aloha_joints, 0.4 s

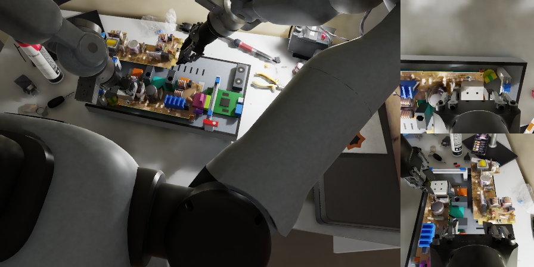R joints -134 -61 64 90 78 -2 -34, 491 -60 166, 3 58 -82, 100 -6 0, 50. L joints 135 70 -66 -119 11 11 42, 382 90 96, 25 -1 -97, 3 100 0, 46. Camera -36 -206 865, 39 7 -92, 17 -99 0
[2.355, 1.223, -1.147, -2.083, 0.186, 0.192, 0.732, 0.45, -2.335, -1.056, 1.113, 1.572, 1.362, -0.037, -0.594, 0.49]

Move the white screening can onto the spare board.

[2.359, 1.225, -1.145, -2.080, 0.188, 0.192, 0.731, 0.01, -2.335, -1.056, 1.113, 1.572, 1.362, -0.037, -0.594, 0.50]
